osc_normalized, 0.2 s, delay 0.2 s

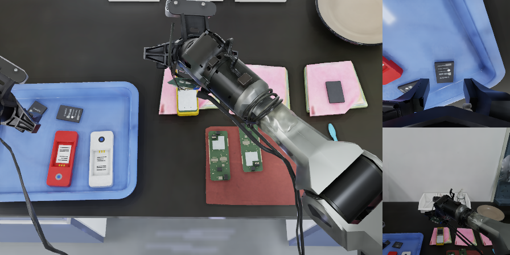R 434 14 173, 56 15 -82, -5 99 15, 62. L 372 364 53, 35 -14 -92, 53 85 7, 51. Camera 5 -2 854, 38 1 -93, 0 -100 -1

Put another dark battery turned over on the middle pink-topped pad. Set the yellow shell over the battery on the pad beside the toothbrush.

[0.001, 0.000, -0.025, -0.003, 0.006, -0.003, -0.46, -0.001, -0.002, 0.002, 0.000, 0.000, 0.000, -0.23]
